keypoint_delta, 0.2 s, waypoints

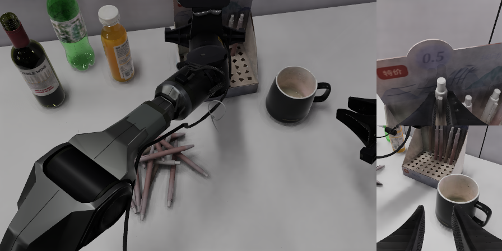R 267 528 333, -65 37 67, 72 0 69, 25. L 29 543 549, -1 42 91, 100 2 0, 9. Camera 697, 0 87 50, 100 0 0

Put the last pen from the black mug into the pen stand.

R498500499499498499491499494 L501500499492500501510500501
